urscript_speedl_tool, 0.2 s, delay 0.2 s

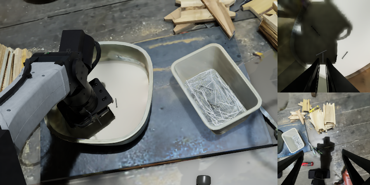R 288 403 251, 2 88 48, 100 1 -6, 98. L -220 673 276, -6 100 7, 82 1 57, 18. Camera 719, -15 89 43, 99 17 0

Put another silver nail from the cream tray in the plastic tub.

speedl(in_tool([0.000, 0.000, 0.000, 0.00, 0.00, 0.00]), a=5) # right
rq_move(0) # right
speedl(in_tool([-0.001, 0.001, 0.000, 0.00, 0.00, -0.02]), a=5) # left
rq_move(209) # left
